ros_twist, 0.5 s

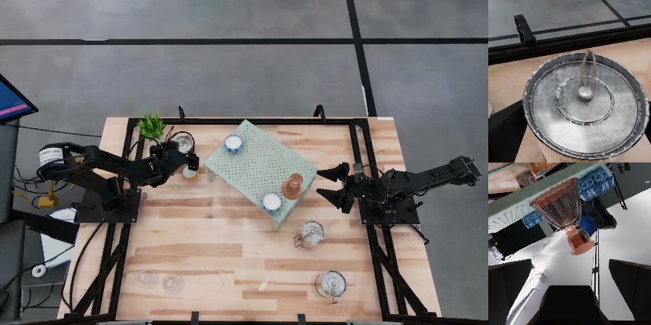R 15 -214 228, 21 98 -2, -86 19 47, 80. L 209 248 72, 83 -23 -51, -27 -96 0, 79. Camera -312 11 1056, 43 0 -90, 1 -100 0

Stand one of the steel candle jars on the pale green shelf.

right_twist: {linear: {x: 0.000, y: 0.000, z: 0.000}, angular: {x: 0.00, y: 0.00, z: 0.00}}
right_gripper: {position: 0.080}
left_twist: {linear: {x: 0.012, y: -0.005, z: -0.013}, angular: {x: 0.00, y: 0.01, z: 0.00}}
left_gripper: {position: 0.034}
